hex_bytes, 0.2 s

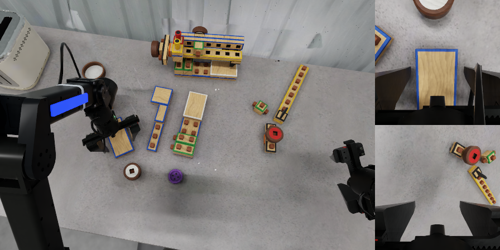R 361 574 110, 3 91 42, -29 -39 87, 70. L -210 733 226, 12 96 -24, -90 0 -43, 82. Camera 757, 0 93 37, 100 0 0

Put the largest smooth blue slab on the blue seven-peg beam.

8008008008008008003F68027FD8278008008008B2
